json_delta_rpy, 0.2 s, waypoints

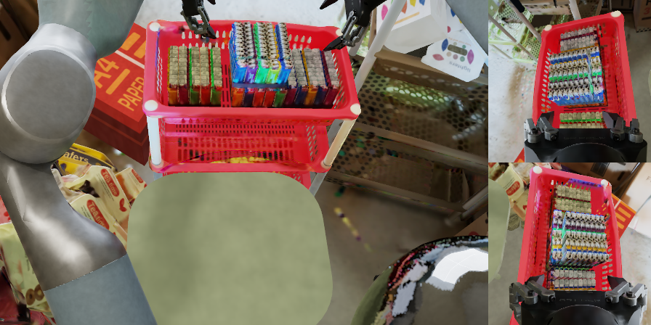R 710 -99 795, 22 41 -88, 97 0 23, 94. L 713 123 809, 25 -42 -87, -96 0 -28, 73. Camera 3 184 1500, 49 -13 -86, -6 -99 11

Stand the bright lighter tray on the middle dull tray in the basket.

{"right": {"position": {"x": -1.7, "y": 2.0, "z": 2.6}, "rotation": {"roll": 0.0, "pitch": -0.1, "yaw": 0.3}, "grip": 0.93}, "left": {"position": {"x": -6.1, "y": -0.3, "z": -2.6}, "rotation": {"roll": 0.1, "pitch": 0.0, "yaw": -0.1}, "grip": 0.82}}
